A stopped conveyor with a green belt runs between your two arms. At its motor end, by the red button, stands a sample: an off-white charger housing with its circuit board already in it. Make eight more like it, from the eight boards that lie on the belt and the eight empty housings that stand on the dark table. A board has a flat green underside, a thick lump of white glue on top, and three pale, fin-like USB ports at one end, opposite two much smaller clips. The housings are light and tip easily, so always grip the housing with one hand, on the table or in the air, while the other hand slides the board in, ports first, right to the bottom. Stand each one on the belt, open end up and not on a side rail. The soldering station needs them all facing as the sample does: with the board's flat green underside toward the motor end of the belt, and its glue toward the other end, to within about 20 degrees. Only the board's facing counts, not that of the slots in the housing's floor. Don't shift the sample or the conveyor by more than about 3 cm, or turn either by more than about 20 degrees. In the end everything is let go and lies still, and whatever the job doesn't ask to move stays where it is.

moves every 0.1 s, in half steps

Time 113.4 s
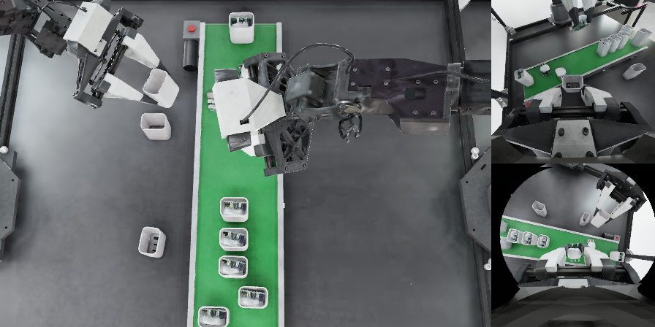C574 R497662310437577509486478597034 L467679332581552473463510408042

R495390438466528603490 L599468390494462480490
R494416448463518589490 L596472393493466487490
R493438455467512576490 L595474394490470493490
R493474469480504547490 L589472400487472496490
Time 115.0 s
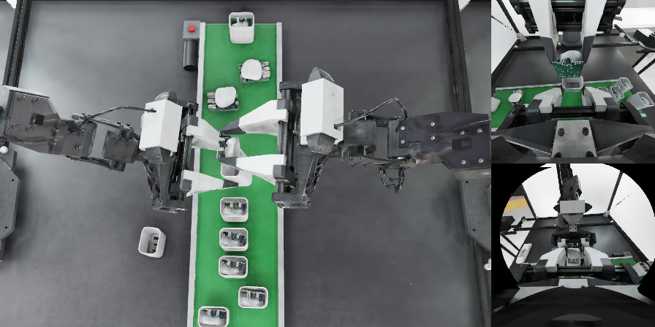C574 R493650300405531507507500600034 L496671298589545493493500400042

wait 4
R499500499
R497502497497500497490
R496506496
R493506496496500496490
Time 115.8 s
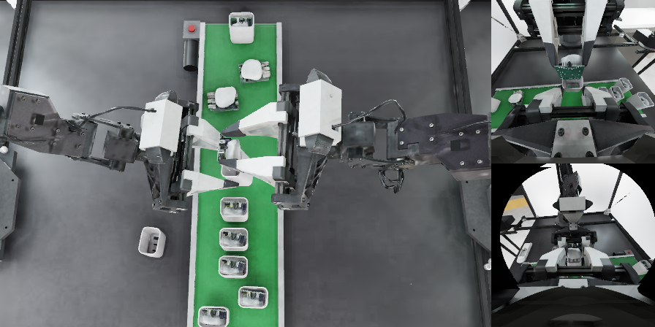C574 R493651300406533506507502600034 L496671298589545493492501400042

R490506496
R489506497
R489502500
R490502499
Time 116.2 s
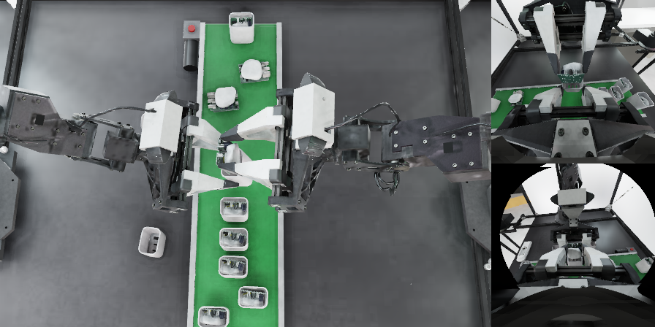C574 R492654299406535506507503600034 L496671298589545493492501400042

R494508500
R500516500
R504526498
R508532497
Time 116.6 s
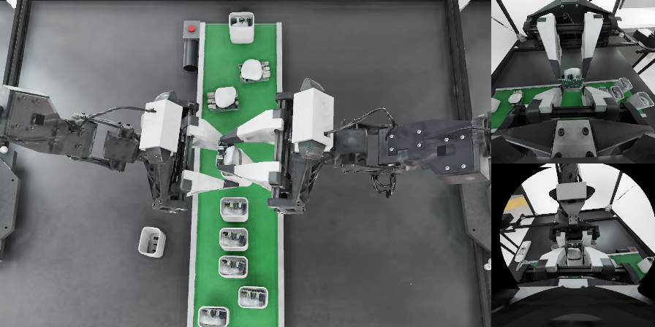C574 R492658299406534506508503600034 L496671298589545493492501400042

R508532497
R510532498
R506522500
R503514500
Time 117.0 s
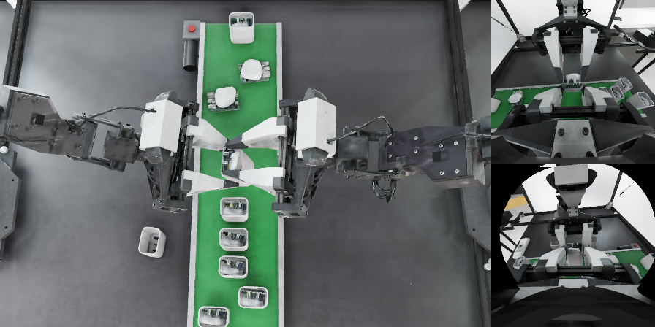C574 R493662299406534506508503600034 L496671298589545493492501400042

R503506500
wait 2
R501504499
R501504499
R501504499
R501504499
R501504499
hold
R500502500500500500514
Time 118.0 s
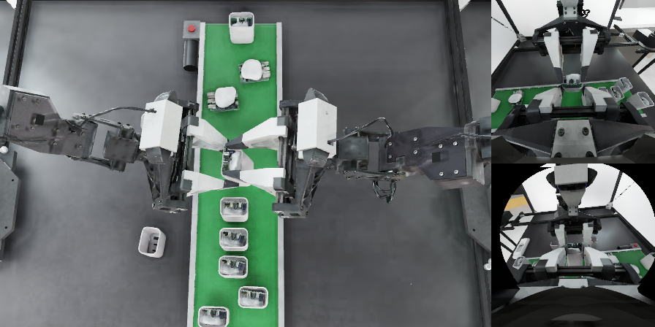C574 R494662299406533506507503600034 L496671298589545493492501400042

R500500500500500500509
R500502500500500500507
R499500504
R509494503
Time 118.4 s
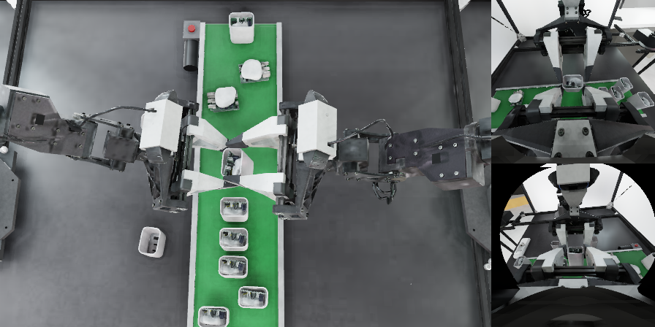C574 R494662298406533506507503600042 L496671299589545493492501400042

R518486504
R535474503
R545464502
R544460506493504499500
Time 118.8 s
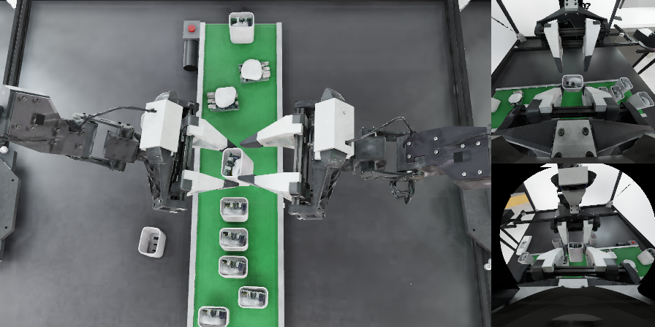C574 R500660298407535506507503600042 L496671298589545493492501400042

R539464512486508498500
R530478523470516494513
R525490532457524490513
R528498543443534485508
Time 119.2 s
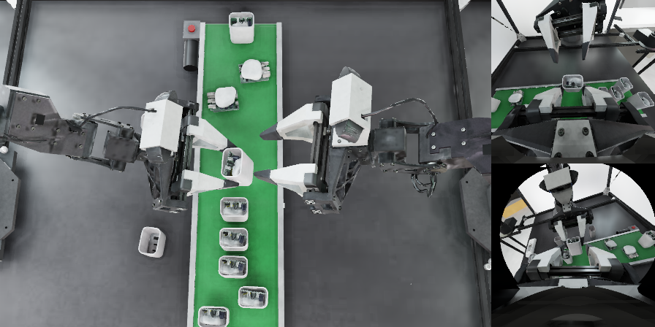C574 R506660300410543507518523596054 L496671298589545493492501400042

R533500550432542482500
R534498557424554481500 L500496500503510494490
R534494560422560478500 L500494503507520490490
R534494560420568477500 L499498507510538487490
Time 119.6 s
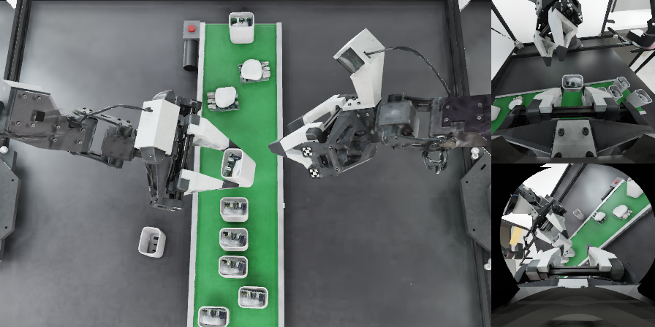C574 R513663308422562510554558561054 L496670298590540486483504402042

R536496561426572477500 L496506510510554487490
R536498561431578477500 L495510509508572488490
R536496561433582475500 L493516507507582493490
R536500561438586472500 L492526506513598504490
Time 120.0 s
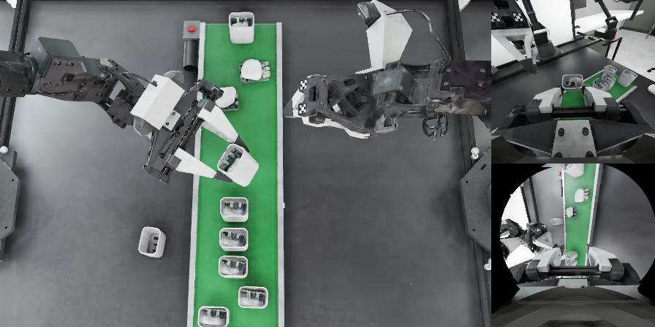C574 R520665317441579513580560496054 L496670300579535449443511419042

R537504563440590471500 L489534506519606512490
R539504561444596469500 L486544506532612525490
R539504561450600466500 L485550508543614533490
R537504560457600464500 L489556506546594533490
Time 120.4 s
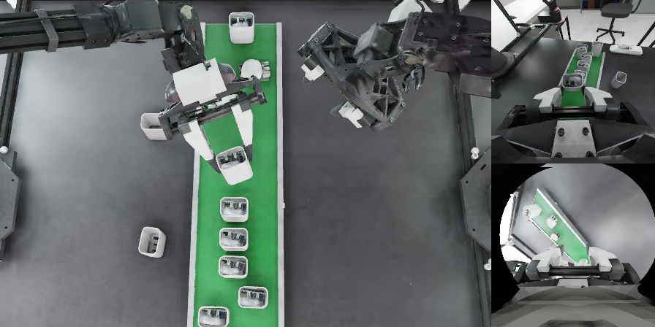C574 R527668327467594510566530431054 L495677304527556421404510474042

R537504557462598464500 L494558497543572530490
R533502550472584468500 L498554490529540519490
R528500546478574471500 L501546487514518508490
R519494535487554479500 L503540489506504503490
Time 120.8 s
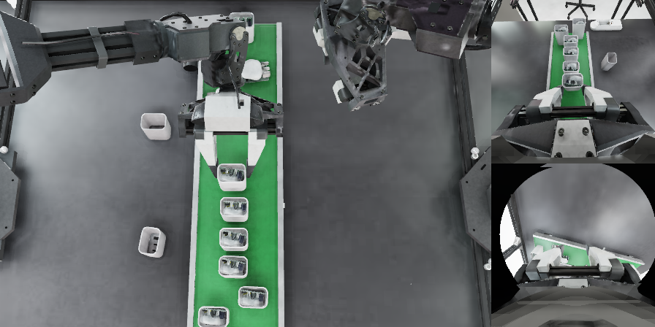C574 R533671334491600503525505403054 L495685302500569428400501501042

R512492528492538485500 L505538491
R506490520497522492500 L503528491
R502488516500512497500 L500520489
R500488511 L498512490
